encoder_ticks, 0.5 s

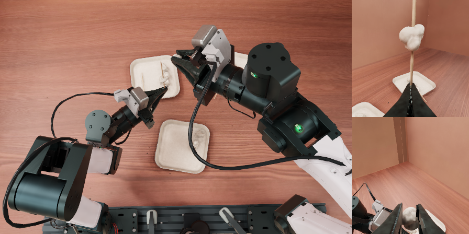R joints 36 70 69 -12 -20 -3, 296 26 395, 56 80 -21, 82 -58 -2, 17. L joints -13 97 16 85 41 -3, 320 69 188, 59 -80 6, -81 -59 2, 1. Camera 19 28 894, 31 1 -95, -2 -100 -2
2455,2842,2831,1915,1822,2008,17,1905,3151,2233,3015,2519,2009,1

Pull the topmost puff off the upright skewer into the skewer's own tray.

2455,2764,2654,1915,1827,1970,15,1904,3158,2233,3013,2525,2016,0
